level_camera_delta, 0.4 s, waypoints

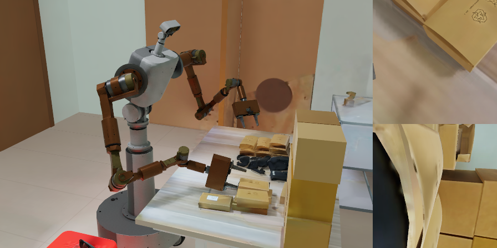R 249 810 1487, 96 21 -19, 20 -98 -4, 83. L 391 769 2096, 22 79 -57, -94 0 -35, 84. Base. Camera 892, 0 34 94, 100 0 0

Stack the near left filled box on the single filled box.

R498510502504500515501 L500500500500500500500 B500500500
